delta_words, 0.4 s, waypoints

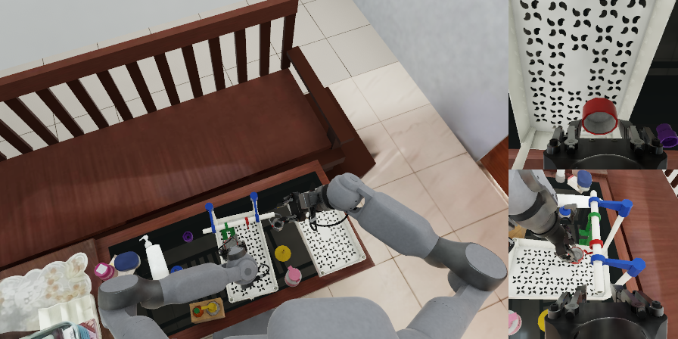R 64 1150 404, -58 81 8, -22 -25 94, 34. L -104 1381 361, -19 86 47, -93 0 -38, 52. Camera 1461, -1 90 44, 100 1 0

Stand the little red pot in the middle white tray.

R right 0 tipaway 0 open 1 L left 4 down 13 away 7 tipaway 0 close 41
